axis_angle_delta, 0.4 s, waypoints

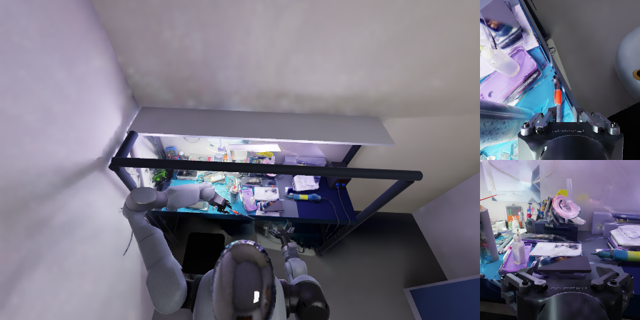R 416 -219 109, 95 14 -29, 15 -99 0, 102. L 487 75 42, 6 -45 -89, -87 42 -27, 27. Camera -64 15 1239, 64 1 -77, 4 -100 2

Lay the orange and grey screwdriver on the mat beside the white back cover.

left position: 1.6 -0.8 -1.8; rotation: -0.88 0.43 0.19 0.1; gripper: 2.4
